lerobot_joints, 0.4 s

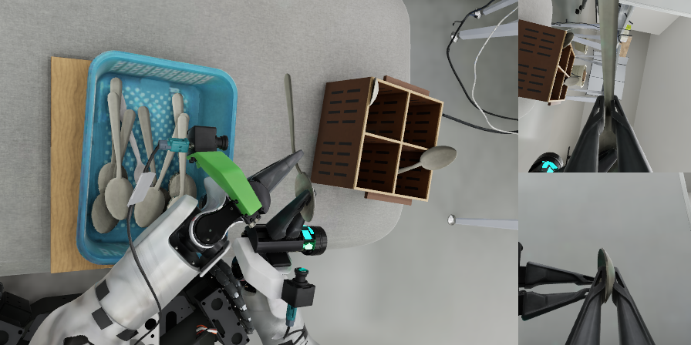R joints 3 -6 20 -12 7 -27 -49, 244 -129 243, 71 -12 70, -9 -99 -8, 6. L joints -34 -5 -38 0 -111 26 10, 301 -109 235, 52 -85 -5, 16 5 99, 7. Camera 312 193 716, -5 -47 -88, -1 -88 48
{"right_j1.pos": 3.3, "right_j2.pos": -5.7, "right_j3.pos": 20.4, "right_j4.pos": -12.2, "right_j5.pos": 7.4, "right_j6.pos": -26.5, "right_j7.pos": -49.3, "right_grip.pos": 16, "left_j1.pos": -33.6, "left_j2.pos": -5.5, "left_j3.pos": -38.0, "left_j4.pos": 0.3, "left_j5.pos": -111.2, "left_j6.pos": 25.7, "left_j7.pos": 9.8, "left_grip.pos": 18}

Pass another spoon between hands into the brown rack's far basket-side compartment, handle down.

{"right_j1.pos": 3.3, "right_j2.pos": -5.8, "right_j3.pos": 20.5, "right_j4.pos": -12.5, "right_j5.pos": 7.4, "right_j6.pos": -26.7, "right_j7.pos": -49.0, "right_grip.pos": 0, "left_j1.pos": -33.6, "left_j2.pos": -5.5, "left_j3.pos": -38.0, "left_j4.pos": 0.4, "left_j5.pos": -111.2, "left_j6.pos": 25.6, "left_j7.pos": 9.8, "left_grip.pos": 85}
